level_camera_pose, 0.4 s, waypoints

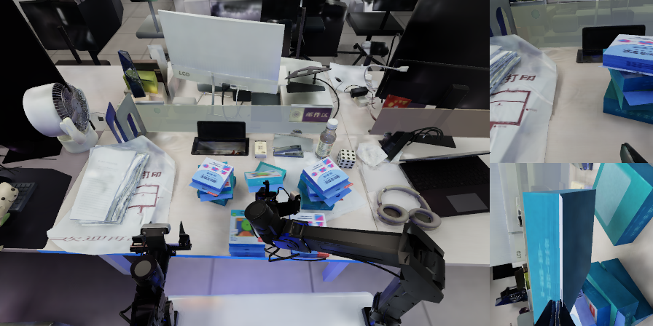R 45 668 434, -6 34 94, 1 94 -34, 2. L -255 716 340, -6 15 99, 100 7 5, 88. Camera 858, -1 77 63, 100 2 0
R511667358494534594501594466002 L436679335494515599600507505088

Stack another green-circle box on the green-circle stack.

R506665349503542591500591458000
